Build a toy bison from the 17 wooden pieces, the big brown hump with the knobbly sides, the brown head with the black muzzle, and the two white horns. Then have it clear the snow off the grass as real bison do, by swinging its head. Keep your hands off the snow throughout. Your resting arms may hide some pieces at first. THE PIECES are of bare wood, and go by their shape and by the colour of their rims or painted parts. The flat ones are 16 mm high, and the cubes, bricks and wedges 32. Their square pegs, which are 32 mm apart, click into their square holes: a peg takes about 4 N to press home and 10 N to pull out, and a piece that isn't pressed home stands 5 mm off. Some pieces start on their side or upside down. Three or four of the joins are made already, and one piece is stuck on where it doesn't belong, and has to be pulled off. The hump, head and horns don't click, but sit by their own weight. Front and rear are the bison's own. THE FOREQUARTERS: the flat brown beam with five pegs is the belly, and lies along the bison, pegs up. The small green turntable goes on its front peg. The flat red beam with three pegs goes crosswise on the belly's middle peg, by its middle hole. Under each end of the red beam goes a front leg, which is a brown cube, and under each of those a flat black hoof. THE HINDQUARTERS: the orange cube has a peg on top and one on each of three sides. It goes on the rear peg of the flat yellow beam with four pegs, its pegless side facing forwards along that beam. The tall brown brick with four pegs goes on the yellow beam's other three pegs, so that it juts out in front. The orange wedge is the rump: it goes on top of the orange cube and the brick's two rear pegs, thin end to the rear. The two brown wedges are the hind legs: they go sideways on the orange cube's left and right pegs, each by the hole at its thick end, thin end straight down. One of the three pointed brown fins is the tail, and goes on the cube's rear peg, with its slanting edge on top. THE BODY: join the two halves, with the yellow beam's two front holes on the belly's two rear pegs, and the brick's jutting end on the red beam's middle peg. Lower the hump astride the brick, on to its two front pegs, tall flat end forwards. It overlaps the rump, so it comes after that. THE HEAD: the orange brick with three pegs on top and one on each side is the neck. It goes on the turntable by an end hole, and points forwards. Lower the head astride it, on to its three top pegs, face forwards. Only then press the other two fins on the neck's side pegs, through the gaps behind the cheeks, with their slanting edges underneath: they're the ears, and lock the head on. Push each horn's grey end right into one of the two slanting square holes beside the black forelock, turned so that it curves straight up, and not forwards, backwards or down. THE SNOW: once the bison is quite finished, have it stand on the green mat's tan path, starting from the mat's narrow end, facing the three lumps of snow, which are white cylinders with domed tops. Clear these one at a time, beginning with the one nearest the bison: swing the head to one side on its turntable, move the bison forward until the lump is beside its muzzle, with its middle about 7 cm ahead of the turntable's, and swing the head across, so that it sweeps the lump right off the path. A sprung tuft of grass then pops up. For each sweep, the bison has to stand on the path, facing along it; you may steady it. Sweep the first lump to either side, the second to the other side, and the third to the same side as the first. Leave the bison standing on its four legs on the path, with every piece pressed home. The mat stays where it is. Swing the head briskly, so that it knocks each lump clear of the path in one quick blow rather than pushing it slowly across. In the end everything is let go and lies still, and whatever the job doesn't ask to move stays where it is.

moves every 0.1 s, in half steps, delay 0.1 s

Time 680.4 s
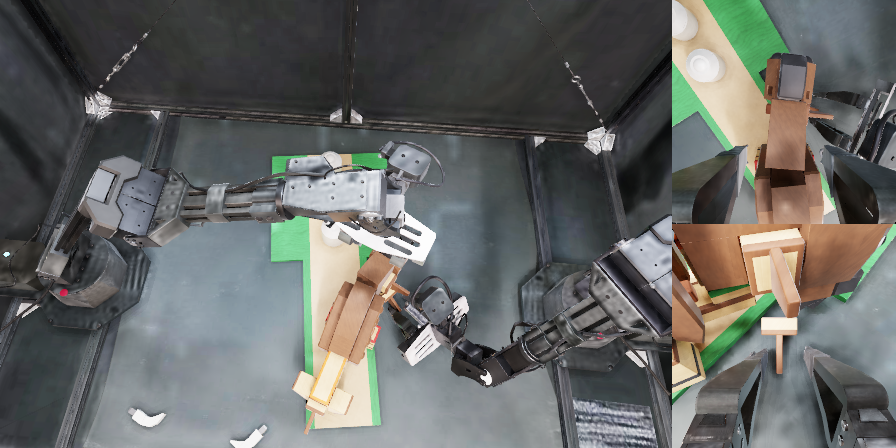C564 R536712314443551564575501567031 L521664321511598514411504545052

R488496497 L500512493
R489494498 L500512493
R489494495 L500514493
R490494496 L500514493
R489494495 L500512493
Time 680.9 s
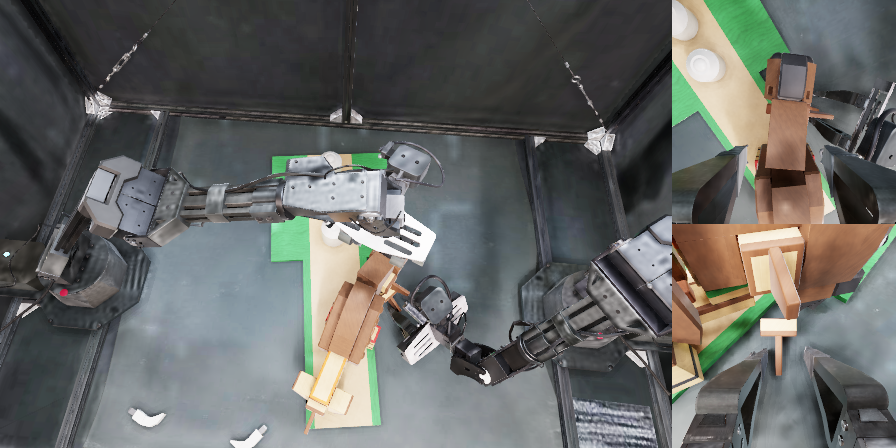C564 R536713315442551564575501567031 L521664321511598514411504545052

R490494496 L500510493
R489494495 L500512493
R489494495 L500510493
R490494496 L500510493
R490494496 L500510493
R490496496 L500512493
R490494496 L500510493
R490494496 L500510493
R490494496 L500510496
R490494496 L500510496
R486494496 L500510496
R483492494499502506500 L500512496
R484492495 L502508497
R488492497 L500510496
